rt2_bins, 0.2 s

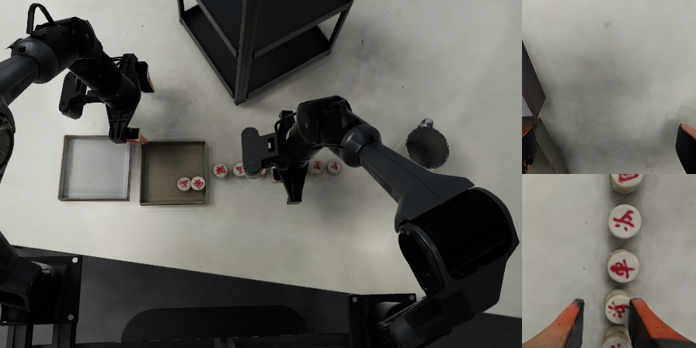R 252 -79 46, -6 16 -99, 98 17 -4, 35. L 331 184 29, 2 -32 -95, 100 5 0, 100. Camera -2 0 858, 28 -6 -96, 11 -99 9

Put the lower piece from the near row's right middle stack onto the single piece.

0 124 143 128 128 128 128 166 128 128 128 128 128 128 0
